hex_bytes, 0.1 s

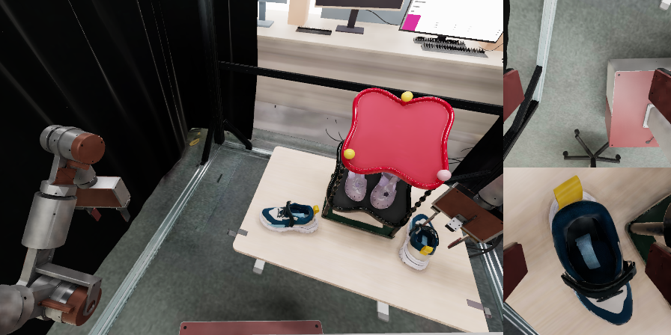R 589 689 374, -23 97 -5, -56 -9 82, 80. L -429 632 401, -2 100 -3, 100 2 -1, 84. Base. Camera 830, 0 72 69, 100 0 0

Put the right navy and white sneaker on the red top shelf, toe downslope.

7EB80380B8128586950C3800800800800800800000800800800
